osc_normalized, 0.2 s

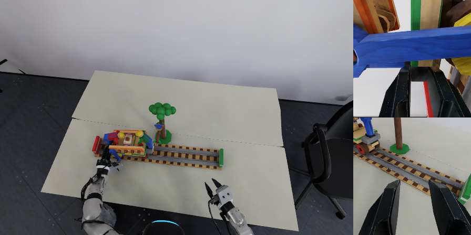R 268 -153 165, 80 53 -27, 55 -83 0, 30. L 410 324 74, 100 1 0, 0 -1 -100, 16. Camera 49 -21 1073, 49 3 -87, 9 -100 1

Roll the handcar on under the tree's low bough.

[0.000, 0.000, 0.000, 0.000, 0.000, 0.000, 0.28, 0.002, -0.006, 0.006, -0.003, 0.000, -0.009, 0.28]
